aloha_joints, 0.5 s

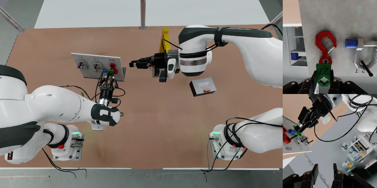R joints 31 -4 24 -129 121 144 88, 324 67 378, 6 97 -24, -73 20 65, 34. L joints -89 16 17 -160 115 93 2, 371 230 181, 99 -11 5, 11 99 0, 28. Camera -53 19 935, 36 1 -93, -1 -100 -1
[-1.554, 0.277, 0.300, -2.800, 2.008, 1.629, 0.038, 0.32, 0.536, -0.065, 0.417, -2.255, 2.111, 2.521, 1.540, 0.39]

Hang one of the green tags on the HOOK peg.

[-1.532, 0.319, 0.349, -2.757, 2.073, 1.658, 0.023, 0.00, 0.536, -0.065, 0.417, -2.255, 2.111, 2.521, 1.540, 0.39]
